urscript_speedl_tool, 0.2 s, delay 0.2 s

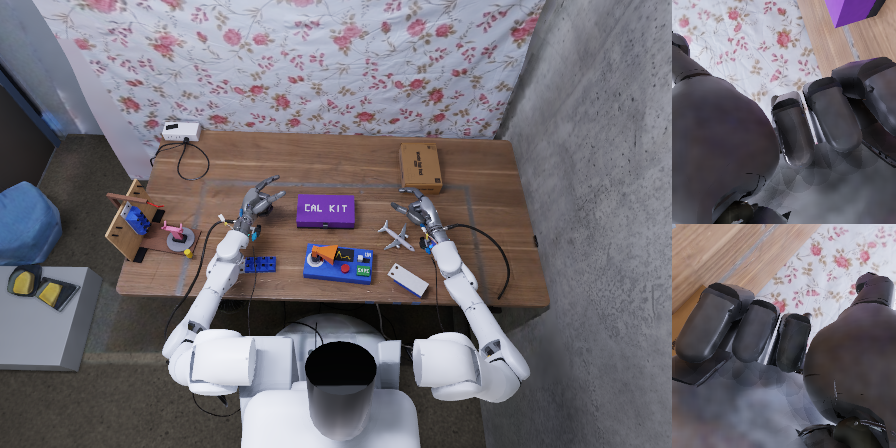R 233 1140 732, -87 30 39, -45 -18 -88, 58, tips -65 -131 230, -64 -203 232, -21 -142 134, -1 -145 130, 17 -146 120. L -157 1145 773, 96 1 27, -24 45 86, 95, tips -89 115 213, -94 232 210, -35 150 115, -16 152 116, 7 158 113. Camera 1306, 2 87 49, 100 -2 0

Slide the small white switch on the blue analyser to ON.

speedl(in_tool([0.025, 0.113, 0.061, -0.12, 0.58, -0.31]), a=5) # right
rq_move(165) # right
set_thumb([0.012, -0.024, -0.003]) # right
set_index([0.012, 0.034, -0.003]) # right
set_middle([0.000, 0.000, 0.000]) # right
set_ring([0.000, 0.000, 0.000]) # right
set_little([0.000, 0.000, 0.000]) # right
speedl(in_tool([0.000, 0.000, 0.000, 0.00, 0.00, 0.00]), a=5) # left
rq_move(0) # left
set_thumb([0.000, 0.000, 0.000]) # left
set_index([0.000, 0.000, 0.000]) # left
set_middle([0.000, 0.000, 0.000]) # left
set_ring([0.000, 0.000, 0.000]) # left
set_little([0.000, 0.000, 0.000]) # left
